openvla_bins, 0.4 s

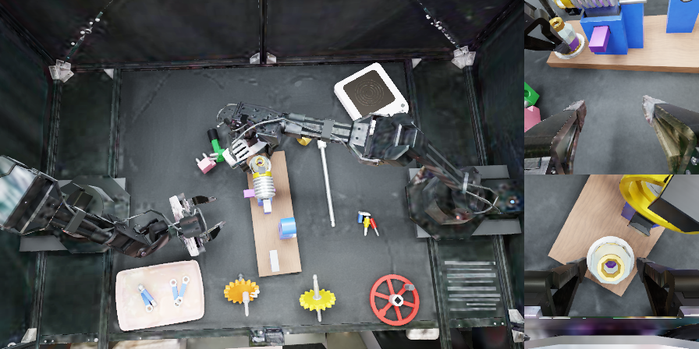R -8 -30 1047, 17 45 88, -79 59 -15, 55. L -117 97 988, 76 -29 58, 36 93 -1, 53. Camera 1053, 0 -23 -97

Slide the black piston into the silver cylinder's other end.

122 112 96 128 129 128 255 128 128 128 128 128 128 252
